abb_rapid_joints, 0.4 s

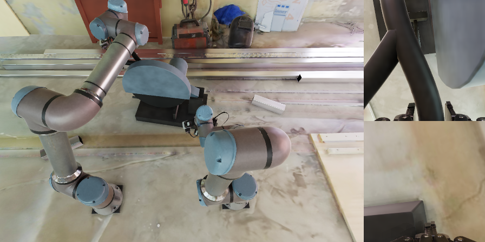R joints 94 -87 144 -162 -90 -63, 390 -166 39, 27 2 -96, -90 37 -24, 0. L joints 67 -69 61 -76 -82 -94, 630 244 347, -4 17 -98, -94 32 10, 40. Camera -191 -41 1084, 52 -2 -85, -3 -100 1
T_ROB_R: MoveAbsJ [94.5,-87.2,144.0,-161.8,-90.4,-63.1], vmax, fine, tool0;
T_ROB_R: g_MoveTo 0.0;
T_ROB_L: MoveAbsJ [66.6,-69.0,61.4,-76.2,-82.5,-93.9], vmax, fine, tool0;
T_ROB_L: g_MoveTo 40.1;

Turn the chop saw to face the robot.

T_ROB_R: MoveAbsJ [92.9,-86.6,142.8,-161.2,-90.2,-64.0], vmax, fine, tool0;
T_ROB_L: MoveAbsJ [66.9,-70.4,62.9,-75.4,-83.3,-96.6], vmax, fine, tool0;
T_ROB_L: g_MoveTo 39.9;
